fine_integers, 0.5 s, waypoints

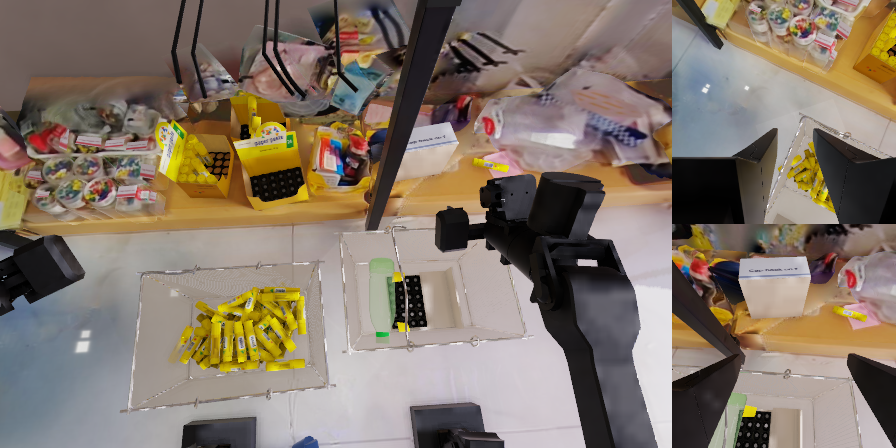R 409 -264 316, 71 3 -70, 6 -100 2, 86. L 309 396 383, 42 21 -88, 45 -89 1, 28. Camera 202 -12 814, 36 -2 -93, -6 -100 0
40929,-26353,31623,-28919,-1057,-12152,8600,30881,39551,38322,-28699,-6787,-7187,2826

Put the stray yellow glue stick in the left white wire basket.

54474,-37533,23215,-28789,-5072,-11641,8600,30883,39552,38327,-28704,-6776,-7178,2952
